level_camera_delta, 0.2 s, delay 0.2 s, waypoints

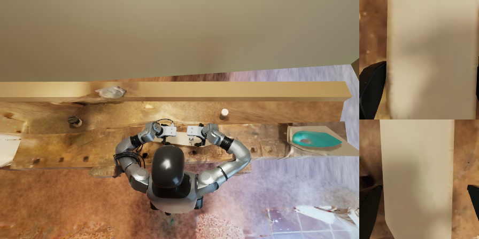R 82 995 288, -36 93 5, 14 1 99, 80. L -62 1025 297, 50 87 -6, -10 0 -99, 74. Camera 1045, -1 93 37, 100 1 0

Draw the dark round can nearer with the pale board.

R529466513504519504501 L494494508504495500481
